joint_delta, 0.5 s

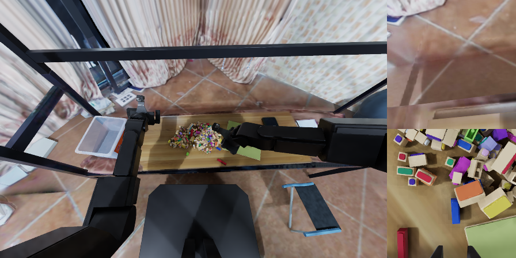R joints -47 40 95 -103 -54 -13 51, 443 -117 78, 15 24 -96, 85 -53 0, 15. L joints 7 -8 0 86 0 -1 -34, 616 265 118, 86 8 -51, 1 -99 -14, 99. Torso joints 160. Base. Camera 220 24 622, 50 0 -87, 0 -100 -1

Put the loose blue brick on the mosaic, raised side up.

R500481518551503543481501 L500500500500500500500499 B500500500
